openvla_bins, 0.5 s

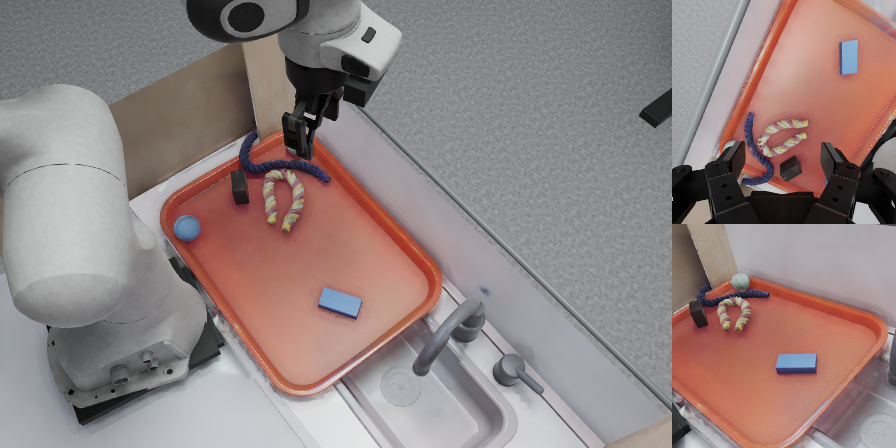R -24 -122 784, -3 51 86, -44 77 -47, 66. Camera 845, 0 -50 -87

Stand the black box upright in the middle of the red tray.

95 137 161 129 91 101 198
